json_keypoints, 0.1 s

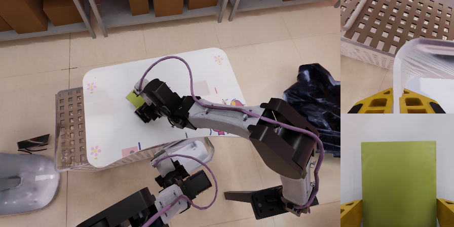R 413 67 39, 55 45 -70, 63 -78 0, 73. L 199 39 -62, 69 11 -72, 33 -93 17, 2. Camera 100 45 714, 35 -7 -93, -21 -98 0
{"right": {"points": [346.4, 12.9, 123.6, 383.2, 102.8, 39.1, 441.9, 30.5, 39.2]}, "left": {"points": [116.7, 25.1, 23.9, 203.1, 28.3, -60.1, 195.7, 49.1, -63.9]}}

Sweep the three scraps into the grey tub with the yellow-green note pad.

{"right": {"points": [349.3, 15.4, 129.6, 402.7, 90.0, 47.9, 434.8, 48.9, 48.0]}, "left": {"points": [116.8, 25.1, 24.0, 202.9, 29.5, -60.1, 196.4, 48.1, -63.4]}}
